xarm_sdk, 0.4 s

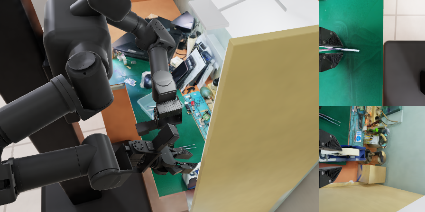R 257 -342 209, 79 10 -60, 12 -99 0, 33. L 233 -163 18, 1 -7 -100, -5 100 -7, 14. Camera 52 -737 988, 16 64 -75, 97 -25 -1
right.set_servo_cartesian([256.8, -342.1, 209.1, -179.7, -52.9, 6.8])
right.set_gripper_position(258)
left.set_servo_cartesian([232.5, -162.9, 18.4, -175.8, 0.2, -177.0])
left.set_gripper_position(108)

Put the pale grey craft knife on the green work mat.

right.set_servo_cartesian([256.7, -342.0, 209.0, -179.7, -52.9, 6.9])
right.set_gripper_position(252)
left.set_servo_cartesian([231.3, -155.9, 41.8, -176.5, 0.2, -177.2])
left.set_gripper_position(174)
